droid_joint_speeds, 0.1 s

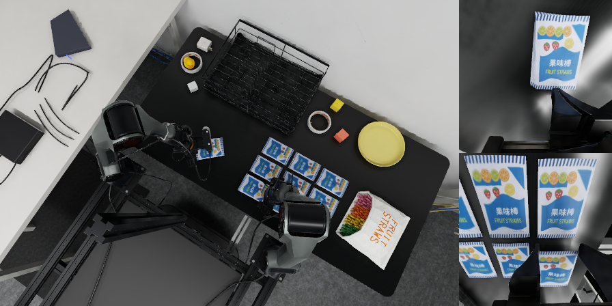R joints 26 108 -26 17 13 100, 177 -200 28, -1 7 -100, -100 3 2, 72. L joints -39 112 -32 -1 9 11, 191 139 18, 5 -6 -100, -79 -61 0, 0. Camera 54 -104 1081, 18 11 -98, 48 -88 0

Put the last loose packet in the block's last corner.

[-0.02, 0.13, -0.03, 0.24, -0.07, -0.25, 0.34, -0.02, -0.01, 0.02, 0.01, -0.01, -0.03, 1.00]
